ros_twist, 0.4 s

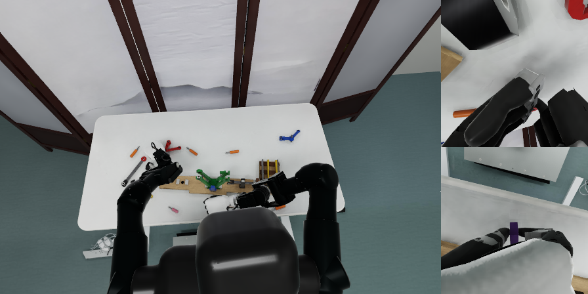R 267 17 48, 10 3 -99, -25 97 0, 9, tips -18 144 183, -14 175 188, -25 143 149, -46 148 144, -68 151 138. L 585 243 20, 41 -40 -82, 76 64 6, 23, tips 44 119 189, 45 182 194, 49 130 149, 69 135 140, 89 138 130. Camera -7 12 1143, 47 -3 -88, -7 -100 0

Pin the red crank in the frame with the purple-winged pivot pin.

right_twist: {linear: {x: 0.000, y: 0.000, z: 0.000}, angular: {x: 0.00, y: 0.00, z: 0.00}}
right_gripper: {position: 0.000}
right_thumb: {thumb_x: 0.000, thumb_y: 0.000, thumb_z: 0.000}
right_index: {index_x: 0.000, index_y: 0.000, index_z: 0.000}
right_middle: {middle_x: 0.000, middle_y: 0.000, middle_z: 0.000}
right_ring: {ring_x: 0.000, ring_y: 0.000, ring_z: 0.000}
right_little: {little_x: 0.000, little_y: 0.000, little_z: 0.000}
left_twist: {linear: {x: 0.001, y: -0.001, z: 0.045}, angular: {x: 0.00, y: -0.01, z: 0.00}}
left_gripper: {position: 0.000}
left_thumb: {thumb_x: 0.000, thumb_y: 0.000, thumb_z: 0.000}
left_index: {index_x: 0.000, index_y: 0.000, index_z: 0.000}
left_middle: {middle_x: 0.000, middle_y: 0.000, middle_z: 0.000}
left_ring: {ring_x: 0.000, ring_y: 0.000, ring_z: 0.000}
left_little: {little_x: 0.000, little_y: 0.000, little_z: 0.000}
